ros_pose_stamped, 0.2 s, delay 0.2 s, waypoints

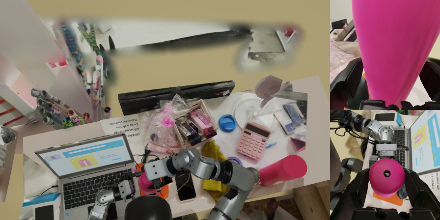R 189 20 272, -18 74 -64, 97 23 -1, 49. L 188 22 138, 22 -97 -11, -98 -22 1, 74. Camera 67 -31 1123, 39 -3 -92, -9 -100 -1
right_pose: {position: {x: 0.1887, y: 0.0199, z: 0.2717}, orientation: {x: -0.566, y: -0.708, z: -0.259, w: 0.335}}
right_gripper: {position: 0.0488}
left_pose: {position: {x: 0.1876, y: 0.0220, z: 0.1381}, orientation: {x: 0.584, y: -0.462, z: 0.519, w: 0.421}}
left_gripper: {position: 0.0743}

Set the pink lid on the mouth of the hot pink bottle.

right_pose: {position: {x: 0.1887, y: 0.0199, z: 0.2617}, orientation: {x: -0.566, y: -0.709, z: -0.264, w: 0.328}}
right_gripper: {position: 0.0058}
left_pose: {position: {x: 0.1870, y: 0.0230, z: 0.1380}, orientation: {x: 0.582, y: -0.461, z: 0.521, w: 0.421}}
left_gripper: {position: 0.0338}
